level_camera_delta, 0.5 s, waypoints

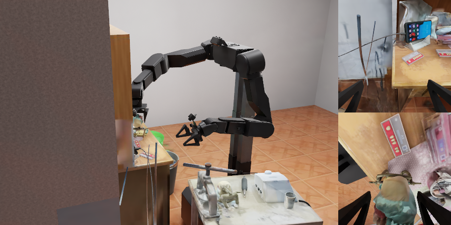R -174 693 1769, 2 99 10, -100 1 9, 72. L 63 712 1550, -89 35 -31, -33 -1 94, 99. Camera 815, 0 34 94, 100 0 0

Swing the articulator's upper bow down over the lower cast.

R500500498499501500488 L500500500
